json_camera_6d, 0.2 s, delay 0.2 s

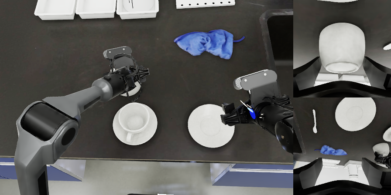R 248 14 688, -12 -21 97, -96 29 -5, 86. L -74 -73 926, -5 -14 99, -98 20 -2, 85. Camera 853, -7 -43 -90
{"right": {"position": [0.248, 0.014, 0.688], "rotation": [0.269, 0.933, 0.239, -0.956, 0.289, -0.055], "gripper": 0.086}, "left": {"position": [-0.074, -0.073, 0.926], "rotation": [0.198, 0.970, 0.144, -0.979, 0.202, -0.019], "gripper": 0.085}}

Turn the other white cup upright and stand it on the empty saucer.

{"right": {"position": [0.203, 0.011, 0.658], "rotation": [0.115, 0.985, 0.129, -0.949, 0.147, -0.278], "gripper": 0.045}, "left": {"position": [-0.076, -0.089, 0.868], "rotation": [0.291, 0.943, 0.159, -0.954, 0.274, 0.120], "gripper": 0.044}}
